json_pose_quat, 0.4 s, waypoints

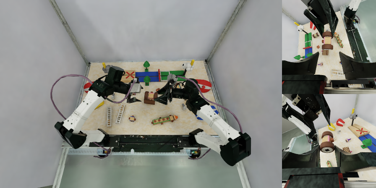R 214 -53 291, 19 98 -8, 93 -21 -30, 51. L 210 41 315, -2 -89 -45, -96 14 -24, 75. Camera -156 12 972, 49 4 -87, 1 -100 -4
{"right": {"position": [0.214, -0.053, 0.291], "rotation": [0.505, -0.632, -0.377, -0.451], "gripper": 0.051}, "left": {"position": [0.210, 0.041, 0.315], "rotation": [0.323, 0.508, -0.682, 0.415], "gripper": 0.075}}

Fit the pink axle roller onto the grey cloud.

{"right": {"rotation": [0.507, -0.627, -0.379, -0.454], "gripper": 0.010}, "left": {"position": [0.219, 0.019, 0.299], "rotation": [0.338, 0.502, -0.680, 0.414]}}
